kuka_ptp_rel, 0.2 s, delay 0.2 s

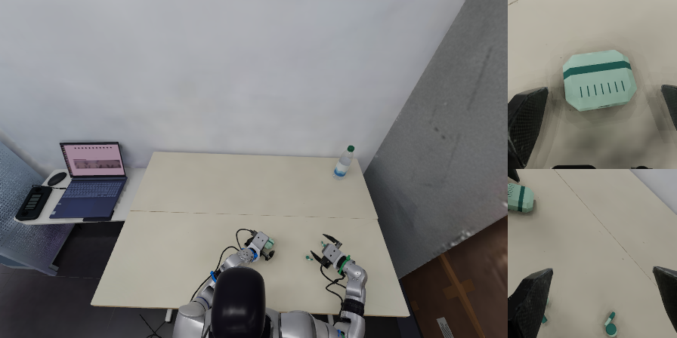R joints 0 -54 -20 10 21 -10 59, 297 -285 109, 75 54 -39, 67 -62 42, 74. L joints -37 1 -30 -4 -22 63 5, 327 -79 22, 58 -54 -61, -67 -74 1, 82. Camera -78 -17 1008, 65 -1 -76, 1 -100 2

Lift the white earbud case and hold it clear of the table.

R: PTP_REL {A1 -0.02, A2 0.02, A3 0.02, A4 0.06, A5 -0.01, A6 -0.06, A7 0.03}
R: GRIP(72.4)
L: PTP_REL {A1 -0.09, A2 -0.85, A3 0.09, A4 1.83, A5 0.36, A6 -1.32, A7 0.46}
